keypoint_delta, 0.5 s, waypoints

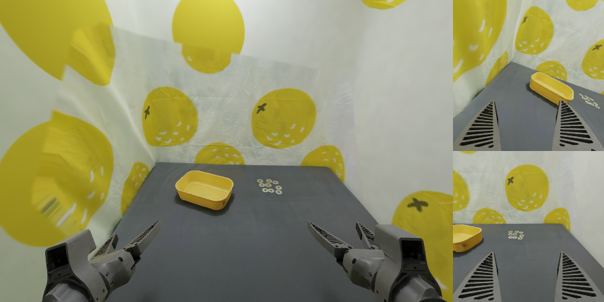R 292 409 340, 2 34 94, 100 1 -2, 119. L -238 420 333, -1 36 93, 94 -31 13, 119. Base. Camera 584, 0 47 88, 100 0 0

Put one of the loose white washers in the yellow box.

R500500500504500500495500500 L500500500 B524505497
